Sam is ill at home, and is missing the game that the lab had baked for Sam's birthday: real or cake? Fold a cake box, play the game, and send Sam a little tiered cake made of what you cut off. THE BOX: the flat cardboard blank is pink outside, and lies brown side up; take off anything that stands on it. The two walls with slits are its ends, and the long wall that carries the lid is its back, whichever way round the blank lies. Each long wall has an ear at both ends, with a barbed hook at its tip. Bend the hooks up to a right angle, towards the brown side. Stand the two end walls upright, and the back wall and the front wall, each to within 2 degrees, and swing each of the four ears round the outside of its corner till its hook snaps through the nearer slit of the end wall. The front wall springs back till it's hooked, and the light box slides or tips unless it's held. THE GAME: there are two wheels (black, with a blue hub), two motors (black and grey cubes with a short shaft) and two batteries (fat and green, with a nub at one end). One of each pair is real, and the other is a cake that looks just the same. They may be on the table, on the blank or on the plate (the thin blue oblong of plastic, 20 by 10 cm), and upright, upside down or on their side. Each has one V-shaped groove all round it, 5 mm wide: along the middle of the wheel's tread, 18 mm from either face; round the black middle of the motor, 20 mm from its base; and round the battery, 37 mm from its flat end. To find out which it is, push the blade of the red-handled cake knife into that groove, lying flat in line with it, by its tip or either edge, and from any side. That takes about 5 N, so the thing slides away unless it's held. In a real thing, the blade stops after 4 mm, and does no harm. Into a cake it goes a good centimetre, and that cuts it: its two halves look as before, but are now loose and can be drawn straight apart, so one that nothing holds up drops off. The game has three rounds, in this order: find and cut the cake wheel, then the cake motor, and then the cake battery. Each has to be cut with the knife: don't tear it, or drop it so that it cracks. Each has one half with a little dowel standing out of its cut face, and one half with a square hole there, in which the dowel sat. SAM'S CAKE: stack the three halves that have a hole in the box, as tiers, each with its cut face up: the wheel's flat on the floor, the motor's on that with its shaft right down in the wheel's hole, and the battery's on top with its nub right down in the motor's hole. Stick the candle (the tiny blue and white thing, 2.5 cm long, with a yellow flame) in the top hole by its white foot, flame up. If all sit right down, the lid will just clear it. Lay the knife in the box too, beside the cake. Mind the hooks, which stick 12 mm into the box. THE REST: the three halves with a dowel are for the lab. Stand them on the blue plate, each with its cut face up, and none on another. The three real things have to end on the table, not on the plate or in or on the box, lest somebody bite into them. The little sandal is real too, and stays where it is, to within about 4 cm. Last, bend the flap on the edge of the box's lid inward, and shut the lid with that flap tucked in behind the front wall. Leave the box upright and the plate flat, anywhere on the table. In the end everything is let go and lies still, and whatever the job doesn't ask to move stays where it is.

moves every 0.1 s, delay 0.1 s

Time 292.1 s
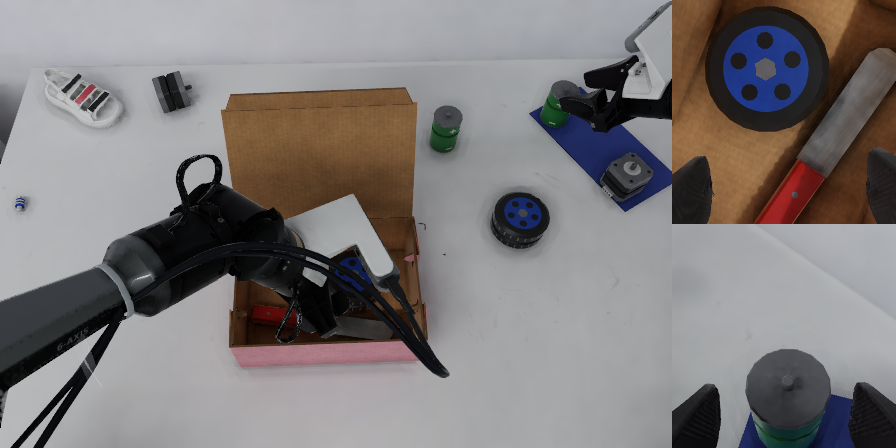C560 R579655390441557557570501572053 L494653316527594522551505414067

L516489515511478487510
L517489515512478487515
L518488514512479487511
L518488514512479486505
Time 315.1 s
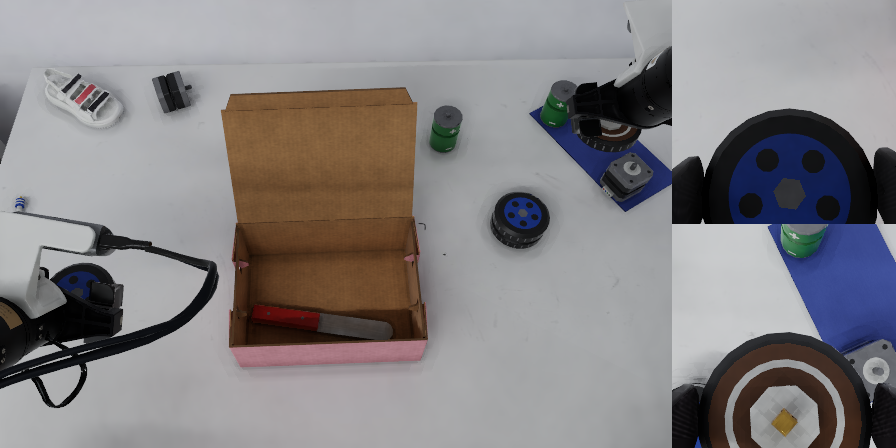C560 R576633360498591542600497510070 L435634306504579561599504487070

R515497535509496504490
R514499535509496504490
R514501538509495503490
R519504542510494503490
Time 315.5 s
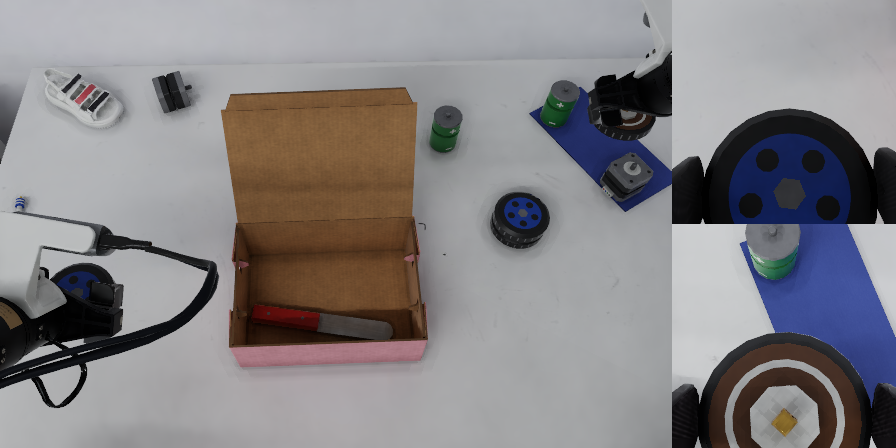C560 R584638367495590542599498516070 L435634306504579561599504487070

R512500533509496504490
R510502533509496504490
R509505536509496504490
R506502534509497503490
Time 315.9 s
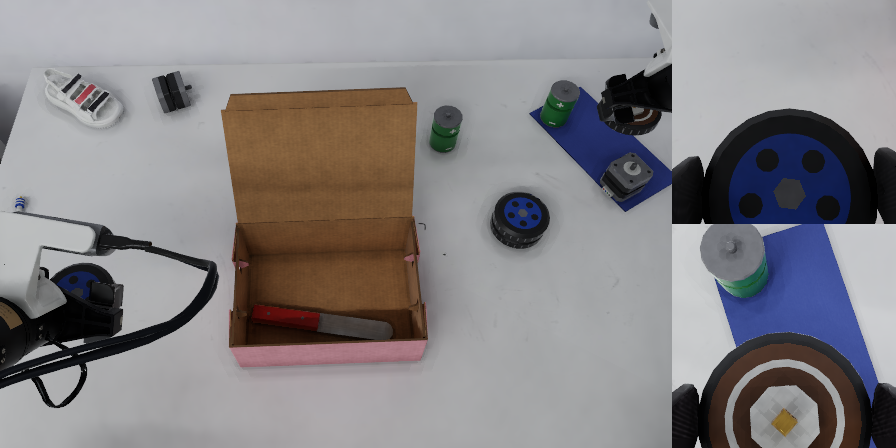C560 R590645374492590542597499522070 L435634306504579561599504487070

R505502531509497503490
R502500530509497504490
R500500526510499504490
R498501521510501504490
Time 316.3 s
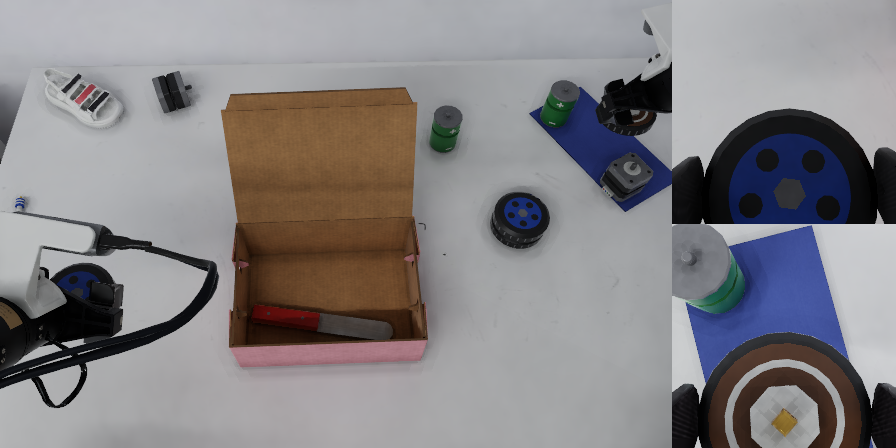C560 R593653380489591540596499528070 L435634306504579561599504487070

R497502518510502504490
R497503518511502504490
R497497518510503503490
R498495518510503503490
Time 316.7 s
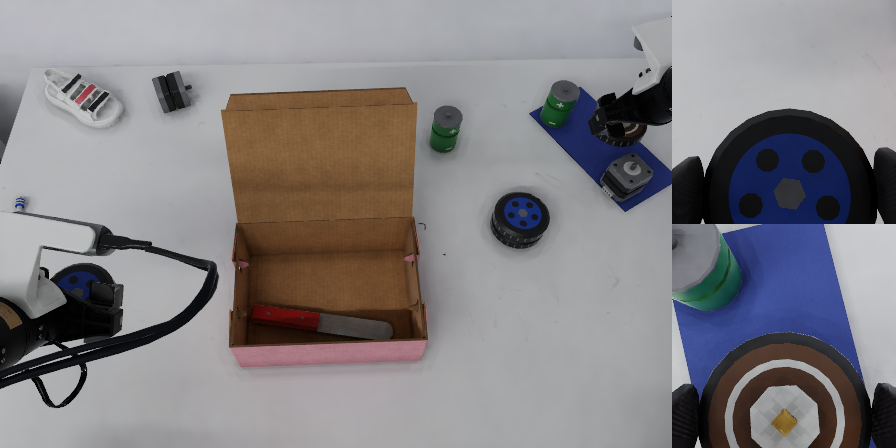C560 R593660380488591540596500529070 L435634306504579561599504487070

R498494518510503503490
R498495517510503503490
R498492517510503503490
R497490517510504503490
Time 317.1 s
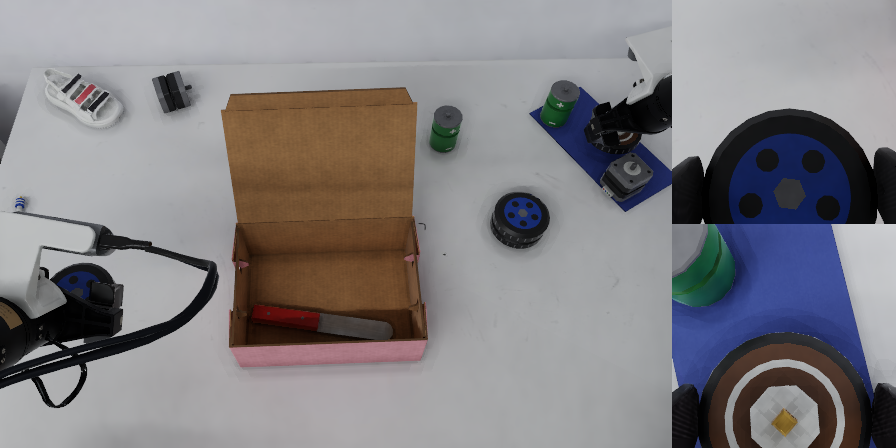C560 R593664380488591540595500530070 L435634306504579561599504487070

R498489517510504503490
R498490518510504503490
R497491518510503504490
R497491517510503504490
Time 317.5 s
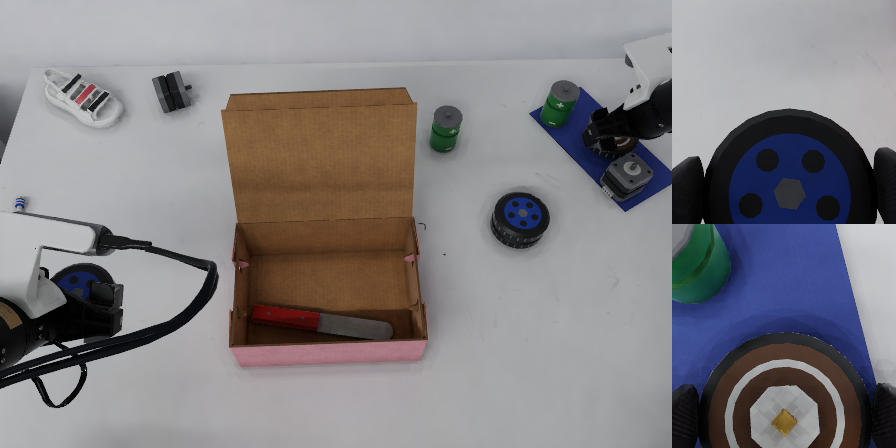C560 R593666380488591540596500530070 L435634306504579561599504487070

R498489517510504503490
R499486517510504503490
R499483517509504503490
R499483516509504503490
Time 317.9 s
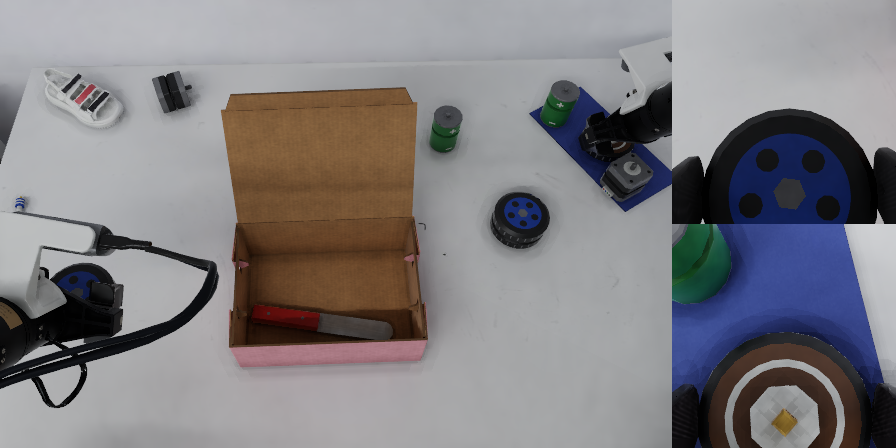C560 R592668380487590541595500530070 L435634306504579561599504487070

R499483516509504503490
R499483516509504503490
R499485514508503502490
R500487510506502501490
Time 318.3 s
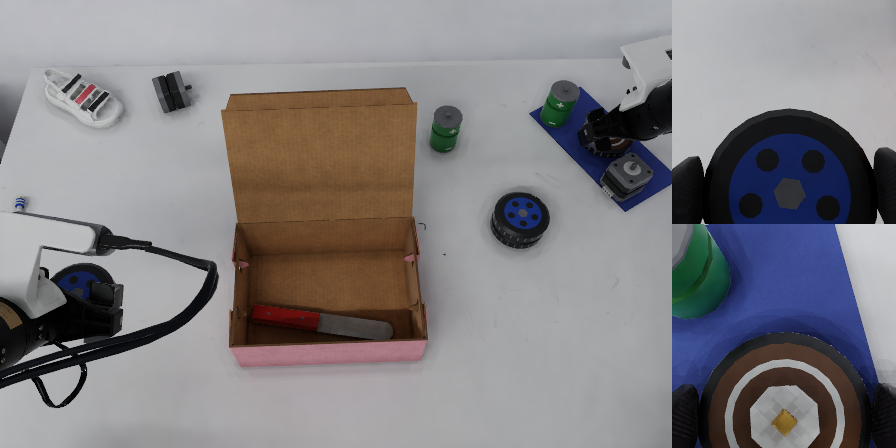C560 R592667382486589544596501528070 L435634306504579561599504487070

R500490507504501500490
R500492504
R500493503
R500494502
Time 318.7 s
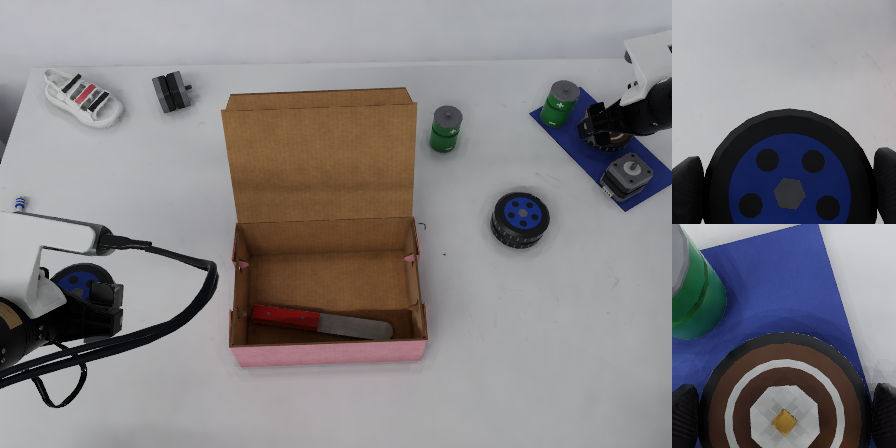C560 R592666384487587547596501527070 L435634306504579561599504487070

R500496501
hold
hold
hold
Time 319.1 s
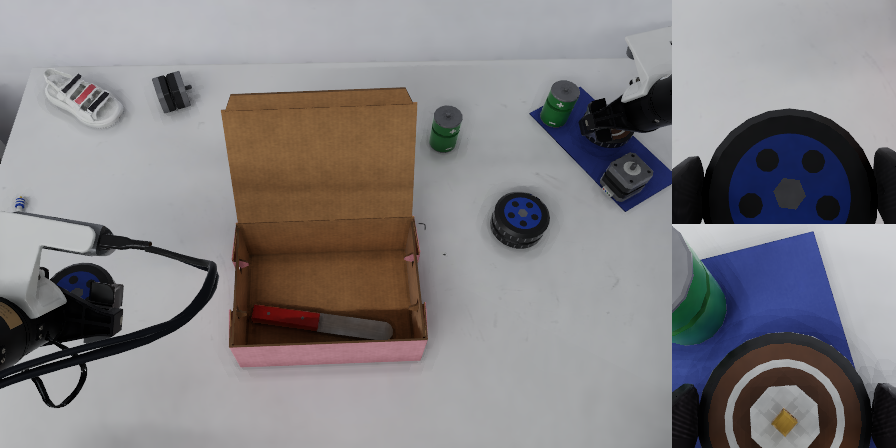C560 R592665384487587548596500527070 L435634306504579561599504487070

hold
R500503500 L508497499499497492490
R500506500 L517494499499493485490
R500509500 L525491499497491479490
R500512500 L528488498496490476490
R499513499 L530488498495491476490
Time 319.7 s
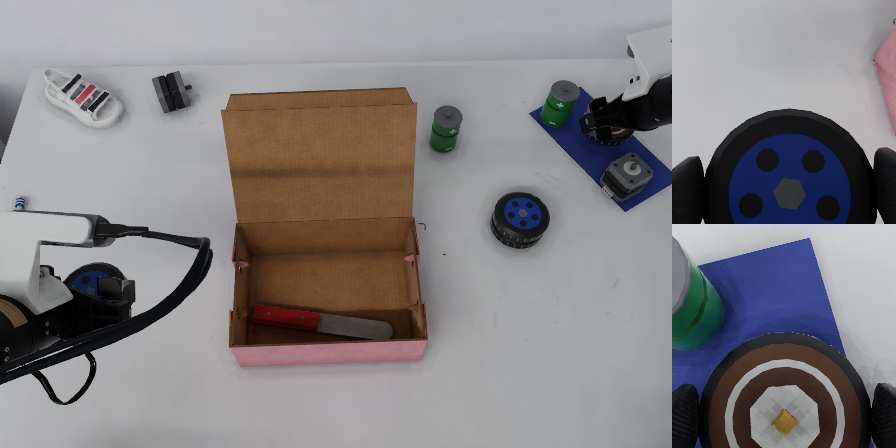C560 R592664385487586549596499527070 L439632306511579560599491494070

R499515497 L530489497494491476490
R499517496 L530489496492491476490
R499518496 L531488496491492476490
R499516496 L531488496490492476490
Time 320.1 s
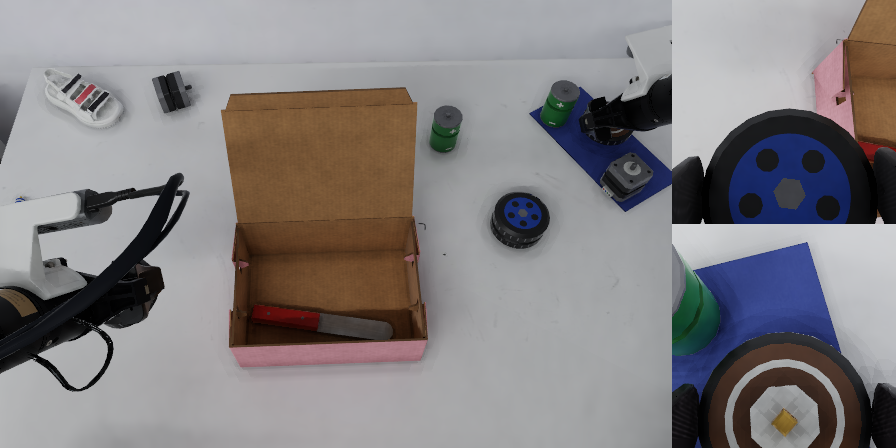C560 R593665386487586550596499527070 L448630306524578558594467506070

R499514496 L532488495490492476490
R499513496497500501515 L532488495489493476490
R499512496497500501515 L532487494488493476490
R499510496498500501512 L533487494487494476490
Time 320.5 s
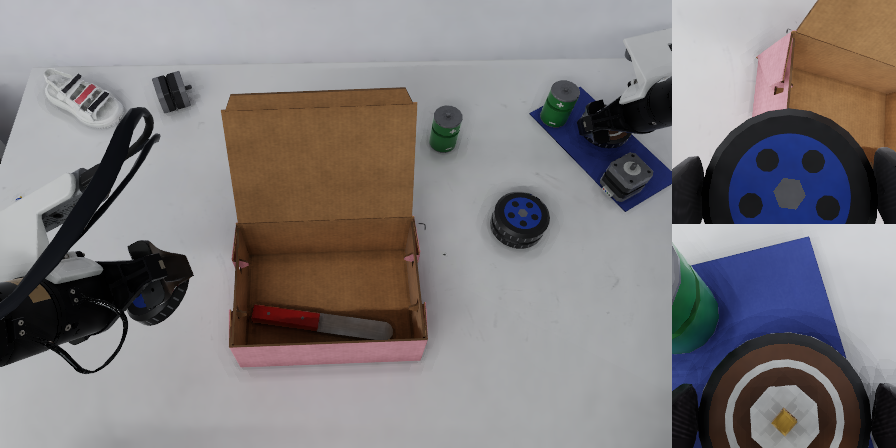C560 R592666386487586550596499527076 L457627306537576553583447519070

R499508497 L533487494486494476490
R500506498 L533486493485494477490
R500503499 L534485493484494477490
R501491496 L534485492483495477490
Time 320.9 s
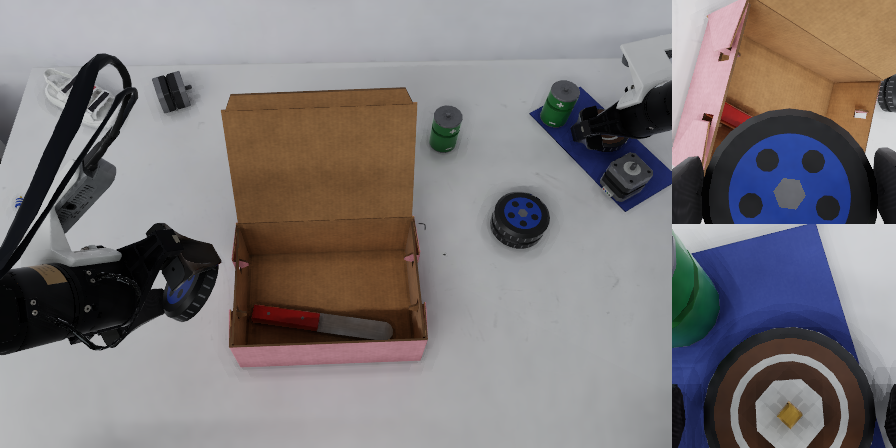C560 R592668385486586549596500527083 L465624305549573547568434533070

R502480492 L534485491483495477490
R502471490 L534484490482496477490
R503464488 L534483490481496477490
R495467481499501504500 L535483489481497477490
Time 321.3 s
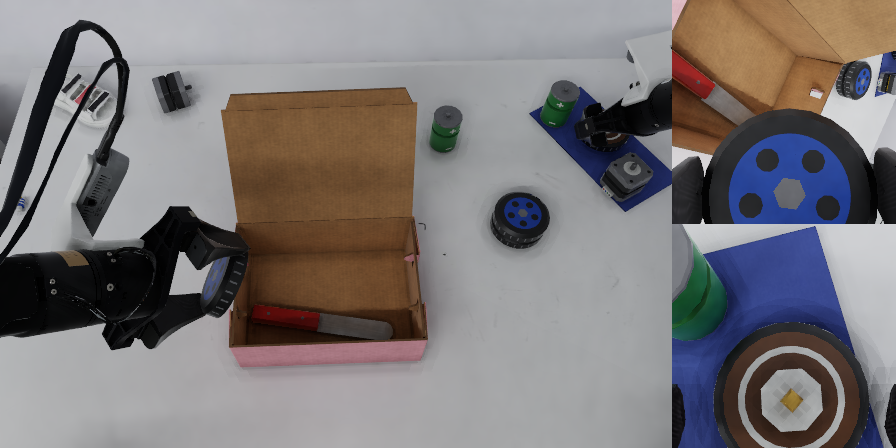C560 R592664383486586549596500527083 L474622305559570541550429549070

R487474474498502507500 L535482488480498477490
R479479469497502511500 L532482488482499479490
R474479467497502513500 L529481487483499481490
R472478466497502514500 L527482487484500482490
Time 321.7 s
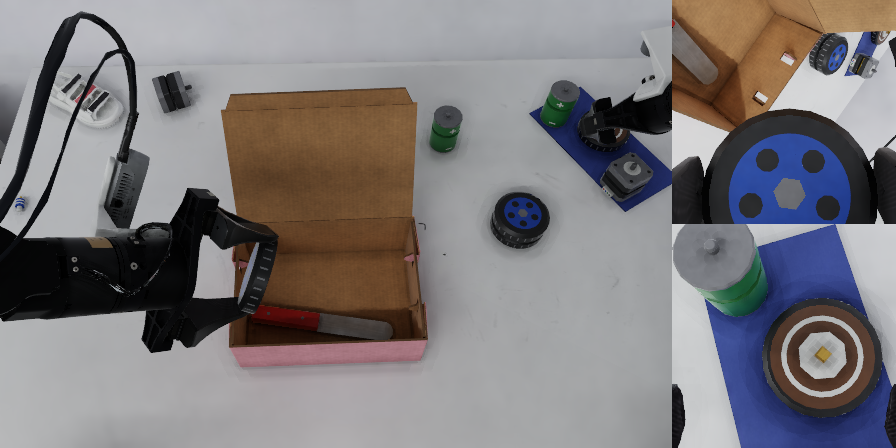C560 R589655376482586548597507525083 L482620305569564533534431564070

R480484476498501510500 L521483487488501486490
R479485476497500510500 L522483486488502486490
R476485473497500512500 L523481486487502485490
R472483467496500514500 L526480485484502484490
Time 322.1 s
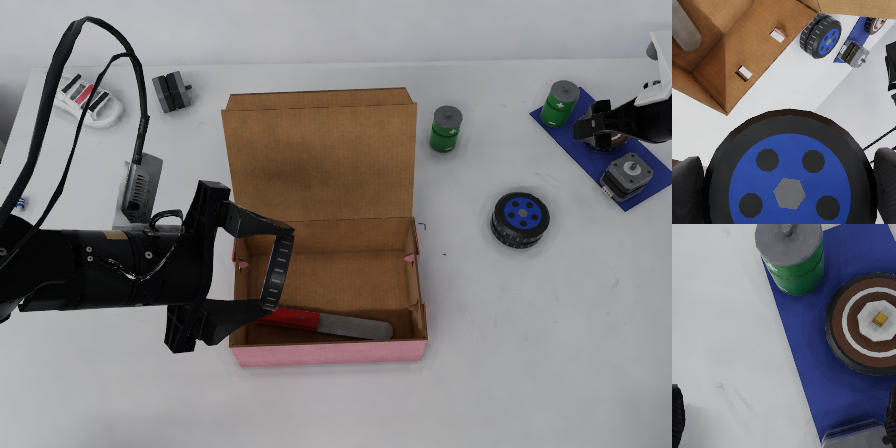C560 R582649368474584548596517522083 L486619305573561530525435572070

R478488475497500511500 L521481485487503486490
R478488475497500511500 L521481484487503486490
R475487472496500512500 L522480484486503485490
R470485466495500515500 L525478483484503483490
